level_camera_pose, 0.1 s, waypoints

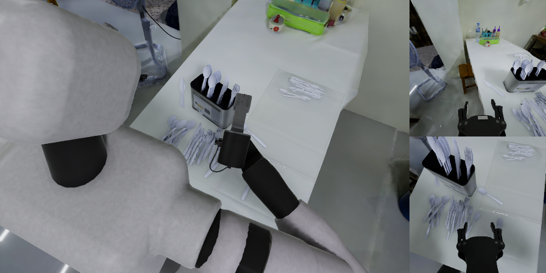R 88 717 406, 9 86 50, 97 5 -26, 70. L -252 693 704, 55 59 59, 75 -3 -66, 70. Camera 839, 0 85 52, 100 0 0
R522679351509586550597505474070 L437673426555559559575497434070

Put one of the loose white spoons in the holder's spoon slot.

R521679351510586550597504475070
